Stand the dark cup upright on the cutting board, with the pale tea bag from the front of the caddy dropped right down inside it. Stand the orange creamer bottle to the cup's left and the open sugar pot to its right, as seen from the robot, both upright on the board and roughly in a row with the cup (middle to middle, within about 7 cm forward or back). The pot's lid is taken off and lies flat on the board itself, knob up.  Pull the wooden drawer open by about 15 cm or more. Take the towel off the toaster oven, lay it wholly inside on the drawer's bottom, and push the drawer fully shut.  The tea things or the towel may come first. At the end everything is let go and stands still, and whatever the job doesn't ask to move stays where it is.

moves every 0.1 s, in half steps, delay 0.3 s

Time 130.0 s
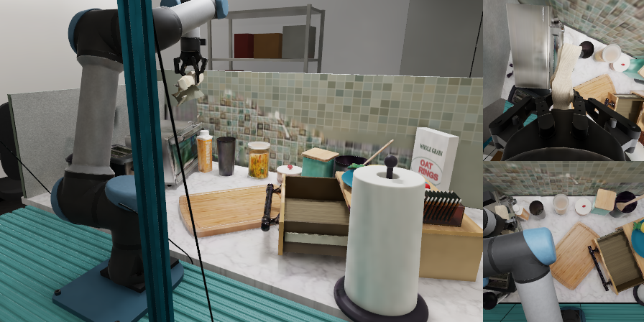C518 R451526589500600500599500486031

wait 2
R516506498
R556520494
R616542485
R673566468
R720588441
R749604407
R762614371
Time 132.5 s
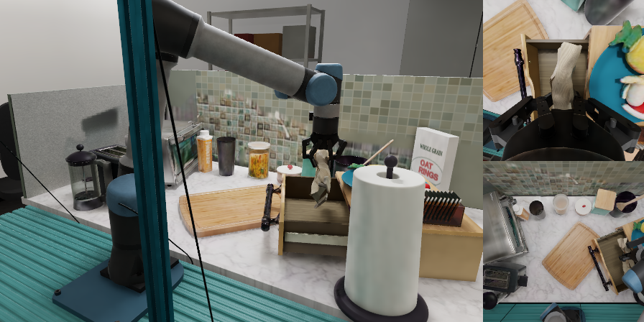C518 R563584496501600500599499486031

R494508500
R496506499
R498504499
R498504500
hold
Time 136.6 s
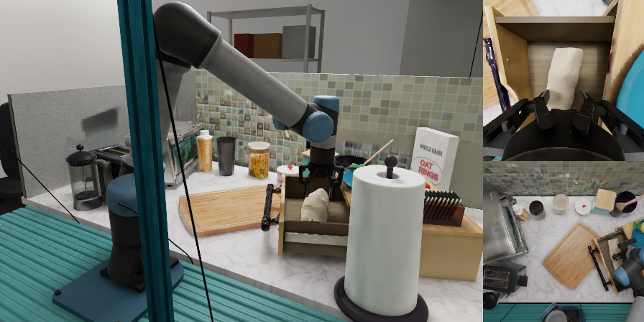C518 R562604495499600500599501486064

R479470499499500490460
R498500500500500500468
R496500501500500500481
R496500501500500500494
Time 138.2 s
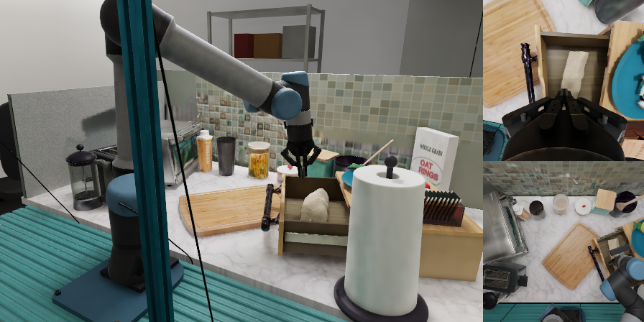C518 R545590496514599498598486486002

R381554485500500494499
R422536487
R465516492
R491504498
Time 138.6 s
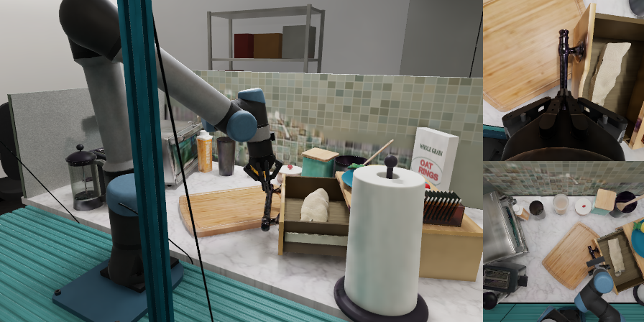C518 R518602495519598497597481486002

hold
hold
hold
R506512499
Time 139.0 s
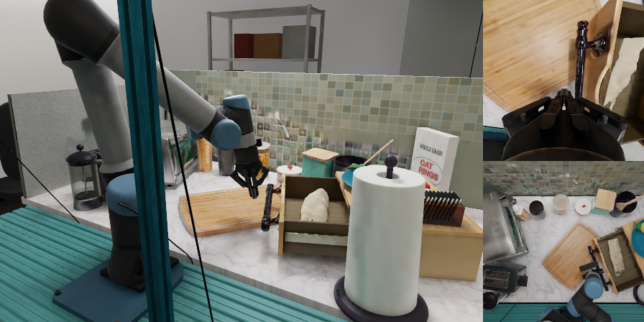C518 R511605493520598498597480486002

R512522499
R516530498
R514530497
R514532497
R514532497
R512526497
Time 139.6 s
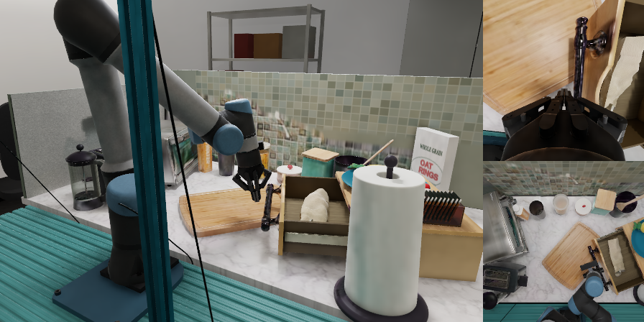C518 R513609493520598497597480486002

R517514496
R524506496
R532502496
R536500495
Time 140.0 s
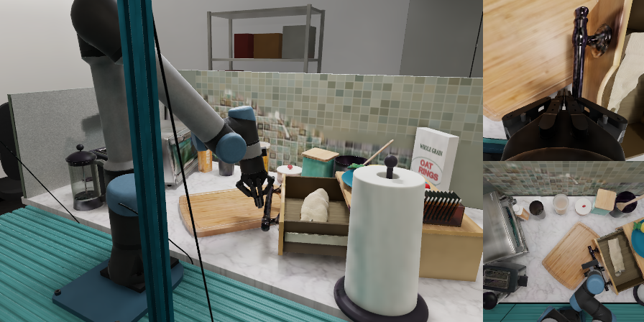C518 R515614493520598497597480486002

R538498494
R538498496
R538498496
R538498496
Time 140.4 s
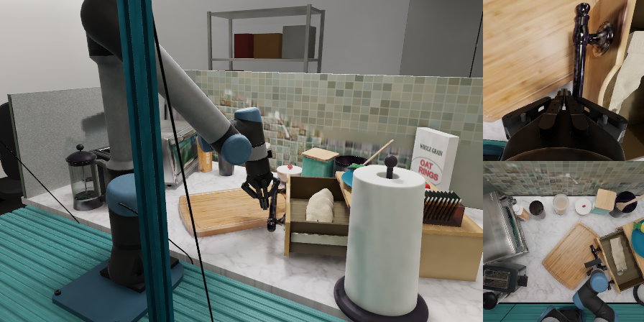C518 R520614492520598497597480487002

R538496496
R538496496
R540496496
R540496496
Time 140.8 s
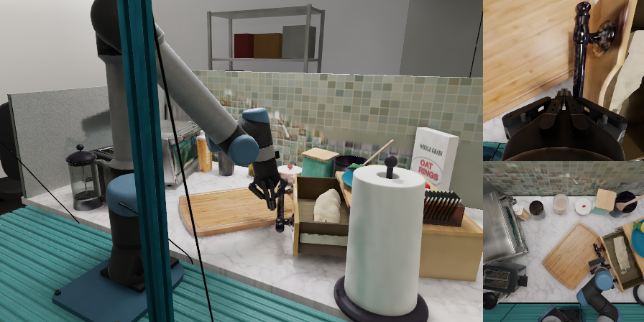C518 R525615491520598497597480487002

R541496498
R541496498
R540498496
R538498496
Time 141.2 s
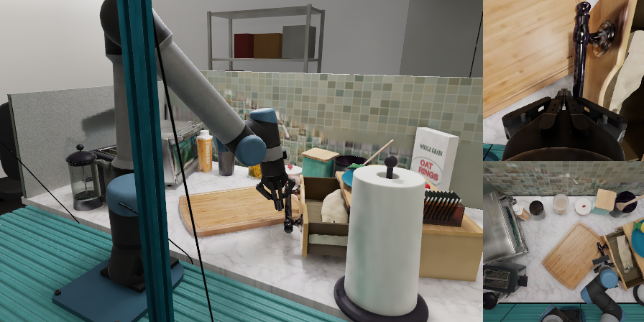C518 R531615490520598497597480487002

R538496496
R538496496
R540496496
R540498496
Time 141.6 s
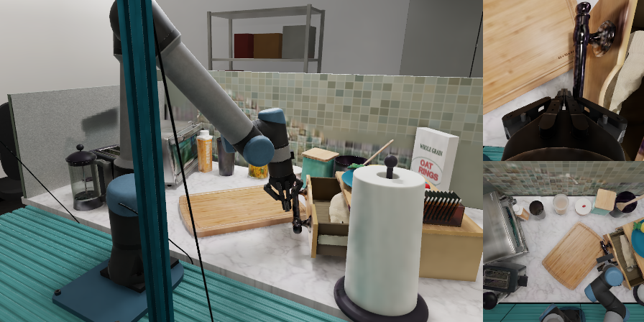C518 R537615490520598497597480486002

R540496496
R540496496
R540496496
R538498496
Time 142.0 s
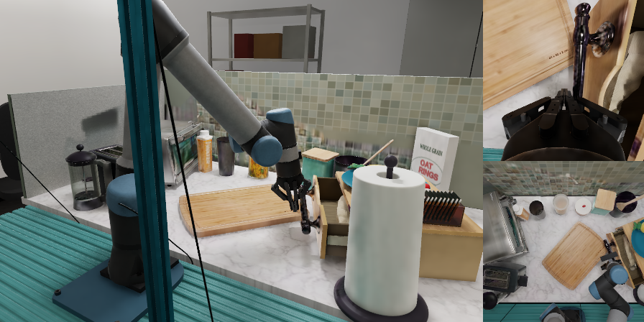C518 R543615489520598497597480486002

R536498495
R538498494
R540498496
R540498496
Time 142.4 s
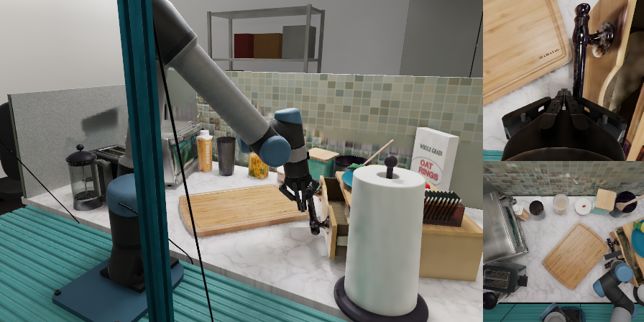C518 R549614488520598497597480486002

R538498496
R538498494
R540498494
R538498494
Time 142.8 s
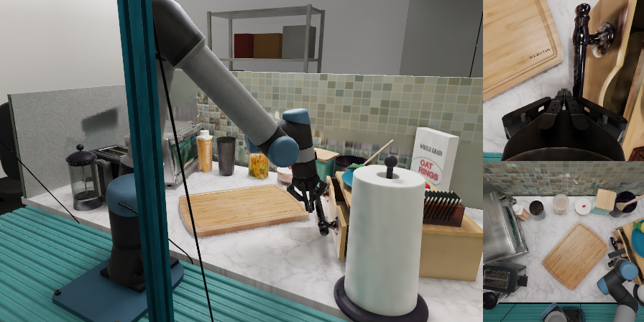C518 R555615487520598497597480486002

R530498496
R522498496
R516496498
R514496498
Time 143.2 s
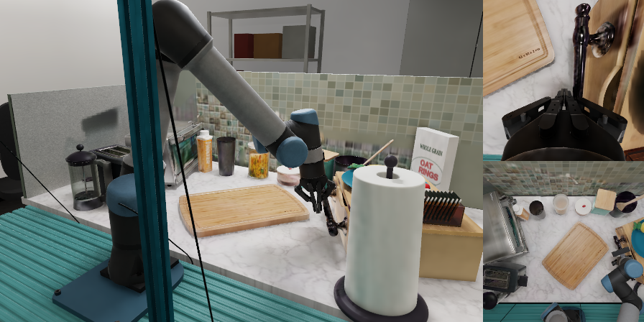C518 R560615487520598497597480486002

R510498499
R508498498
R482468503
R458436505
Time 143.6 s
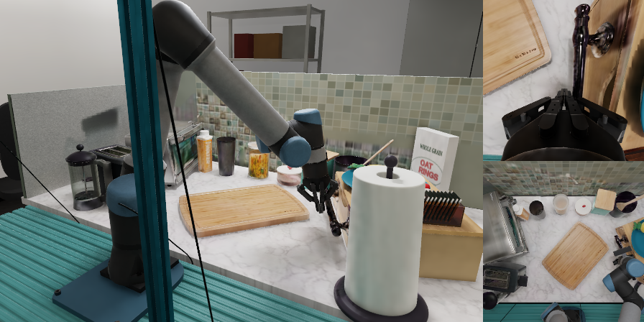C518 R562614486520598497597480487002

R440410530498486500540
R441408552497474505540
R439414578498464509538
R438418582498464509525
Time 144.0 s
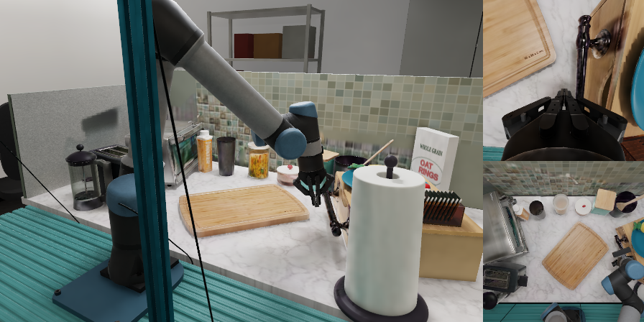C518 R557607487520598497597480487002

R438422588498464509513
R442420589498464507500
R448418594498464509500
R448420596498462509500
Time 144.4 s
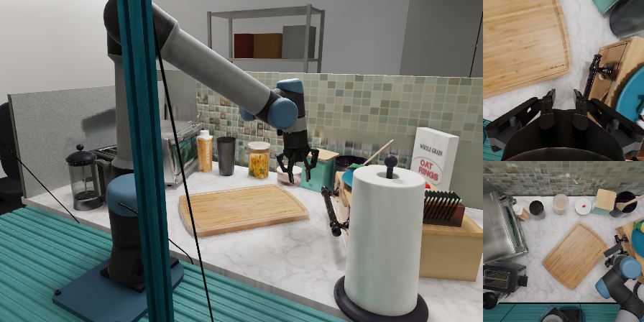C518 R545593500514599499599486508040

R453420599498464509500
R456422600500464508500
R462422603500464508500
R465422604498462509500
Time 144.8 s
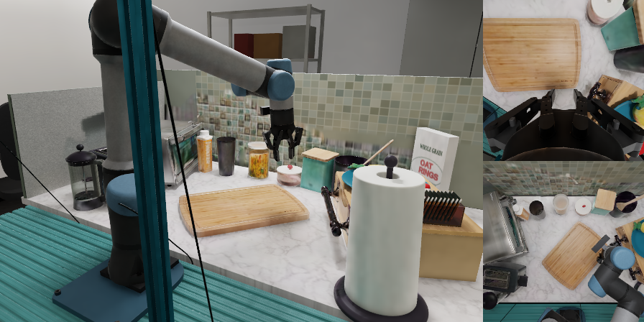C518 R534579517508600500595492531041

R480450567499476504500
R493478529500490502500
hold
R502498501
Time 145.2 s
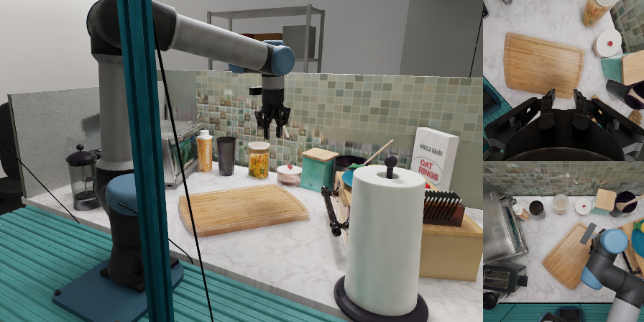C518 R527566535503600500586497552041

R502498501
R502498501
R502498501
hold
R512502514
R534514545498498500500
R565534591498496500500
R588562634499492502500
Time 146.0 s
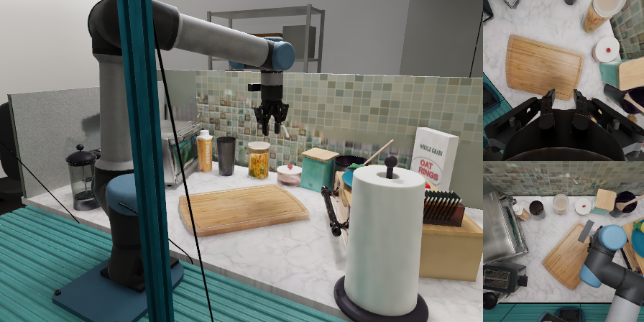C518 R527565537503600501584497553041

R598592663500492502500
R593618676500490502500
R577634672500492502500
R558638654499492502500
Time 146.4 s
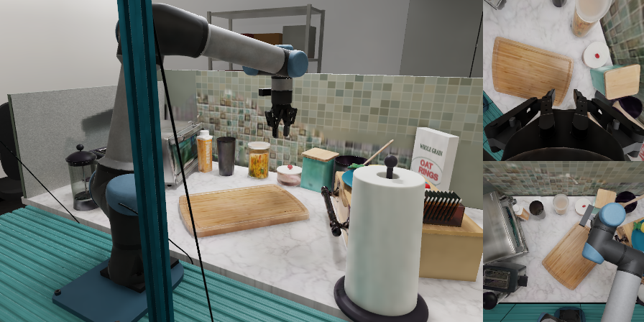C518 R539572554502600500583498556041

R538622622499494502500
R518584578
R505538536
R499508511
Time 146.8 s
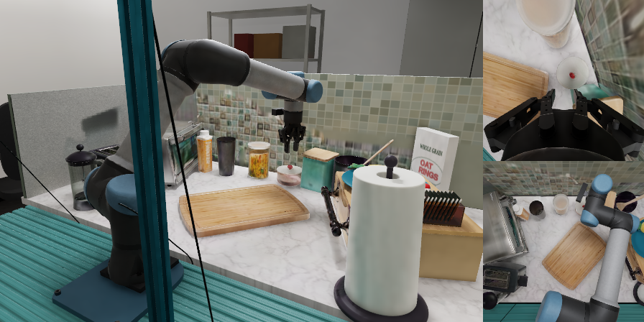C518 R553596584500600500580500560041

R499500502
hold
hold
hold
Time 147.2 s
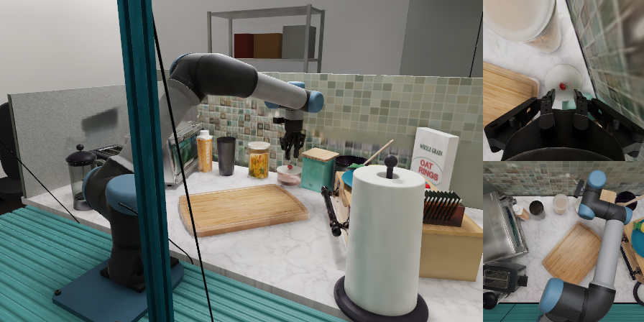C518 R555603591500600500579500561041

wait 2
R496512501
R492524502
R490530501
R494532500
R496534499
R498538499
R497534497
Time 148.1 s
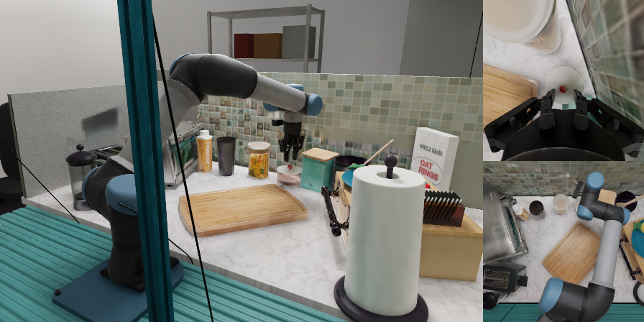C518 R554606592500600500579500561041

R497528497
R497522497
R497516497498500500460
R497510497498500500460
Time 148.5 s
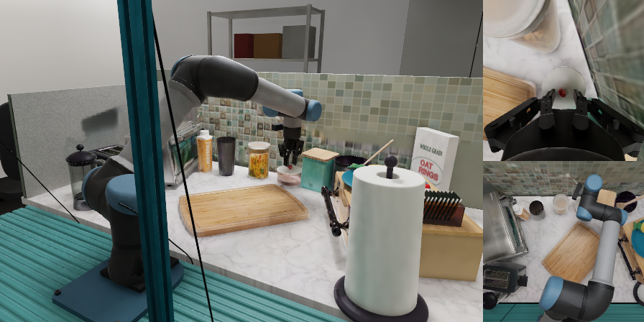C518 R554611592500600500579499561041

R497508497500500500462
R497506497500500502477
R497506497499500502482
R497506497499500502482
